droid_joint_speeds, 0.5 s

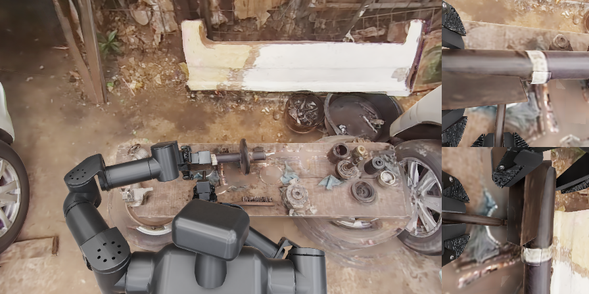R joints -12 -13 58 -104 -50 30 -63, 384 62 23, 72 11 -68, 16 -99 0, 15. L joints -67 42 -86 -111 27 66 -22, 470 124 66, 30 -17 -94, -95 -15 -28, 70. Camera -33 -8 1317, 43 0 -90, 5 -100 2

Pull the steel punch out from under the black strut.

[-0.13, -0.07, 0.20, -0.14, -0.14, 0.24, 0.08, 1.00, 0.00, 0.00, 0.00, 0.00, 0.00, 0.00, 0.00, 0.64]
